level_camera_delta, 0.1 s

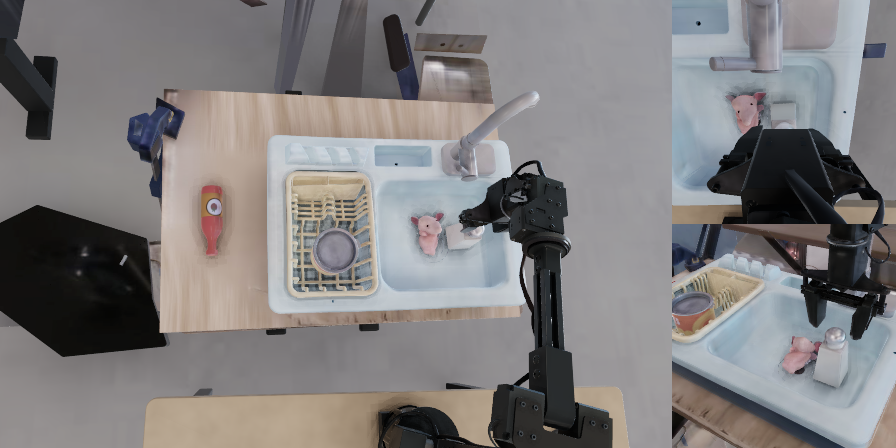R 339 669 173, 1 100 1, 100 -1 4, 42. Camera 759, 17 96 23, 98 -18 0

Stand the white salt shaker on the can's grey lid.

R500509498498500501501
